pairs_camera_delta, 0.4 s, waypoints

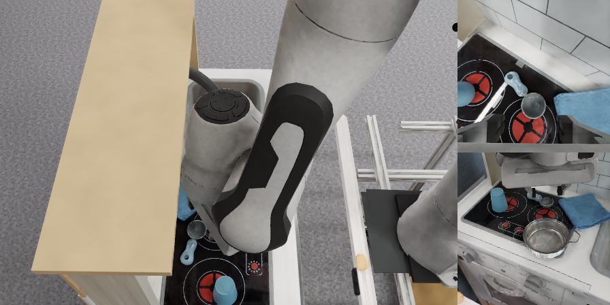R -46 115 785, -14 62 77, -52 -71 48, 54. Camera 783, 0 -55 -84

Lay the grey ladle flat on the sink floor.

position x=-9 y=+18 z=+21 rotation rx=-0.3 ry=+0.0 rz=-0.2 grip=+1
